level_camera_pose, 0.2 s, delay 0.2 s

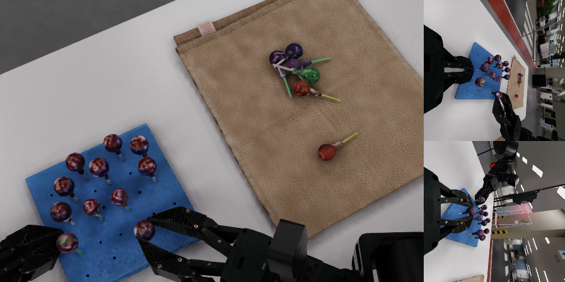R -83 677 173, -91 17 37, 40 15 91, 27. L -215 718 176, 52 62 59, 73 3 -68, 0. Camera 745, 0 91 41, 100 0 0
R479669293409517537540515591027 L446680294552562559573503432000

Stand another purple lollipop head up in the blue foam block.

R479670293409518537540514591000 L446684292551564557574501433000
